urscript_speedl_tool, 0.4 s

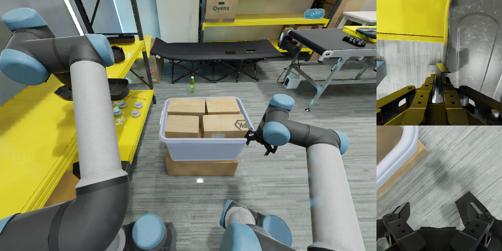R 330 632 445, -2 100 -1, 75 1 -66, 85. L -406 363 512, 0 97 22, -4 -22 97, 8. Camera 1240, -1 72 69, 100 2 0

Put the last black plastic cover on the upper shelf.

speedl(in_tool([0.000, 0.000, 0.000, 0.00, 0.00, 0.00]), a=5) # right
rq_move(0) # right
speedl(in_tool([0.303, -0.049, -0.017, -0.01, 0.24, -1.05]), a=5) # left
rq_move(254) # left
